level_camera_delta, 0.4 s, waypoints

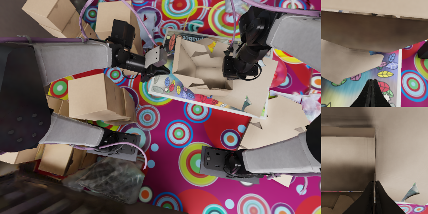R 232 500 217, 4 100 -3, 99 -5 -13, 2. L -13 463 230, 86 51 -5, -2 -7 -100, 0. Camera 756, -7 98 20, 100 8 0

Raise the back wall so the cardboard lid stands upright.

R501502498500500499498 L546487505506489482500
